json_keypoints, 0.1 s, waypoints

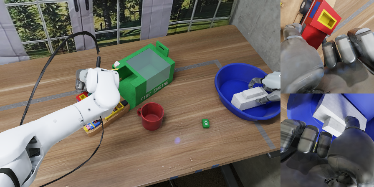R 483 -553 67, 24 9 -97, -97 3 -23, 41, tips -59 -137 235, -57 -191 236, -23 -143 136, -2 -144 133, 17 -151 126. L 648 80 83, -15 33 -93, 92 40 0, 54, tips -83 131 221, -85 198 222, -45 148 126, -24 150 123, -4 157 116. Camera 39 67 852, 59 -17 -79, -28 -96 0
{"right": {"points": [454.7, -563.6, 183.0, 512.6, -554.1, 74.0, 453.2, -552.4, 59.7], "thumb": [-59.0, -137.0, 234.5], "index": [-57.4, -190.8, 236.3], "middle": [-23.1, -142.5, 136.2], "ring": [-2.1, -144.0, 133.0], "little": [17.2, -150.7, 125.6]}, "left": {"points": [665.8, 39.8, 195.0, 682.3, 94.7, 83.3, 614.3, 64.8, 83.2], "thumb": [-83.3, 131.4, 221.0], "index": [-84.7, 198.0, 222.1], "middle": [-45.0, 148.2, 125.8], "ring": [-23.9, 150.2, 123.2], "little": [-4.4, 157.1, 116.0]}}

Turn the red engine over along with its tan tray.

{"right": {"points": [454.2, -563.6, 182.6, 492.3, -553.6, 68.8, 472.9, -553.0, 64.1], "thumb": [-59.0, -136.9, 234.6], "index": [-57.4, -190.9, 236.3]}, "left": {"points": [665.6, 41.2, 193.7, 672.8, 92.4, 82.0, 622.8, 70.3, 82.0], "thumb": [-82.6, 133.3, 220.9], "ring": [-23.9, 150.3, 123.1]}}
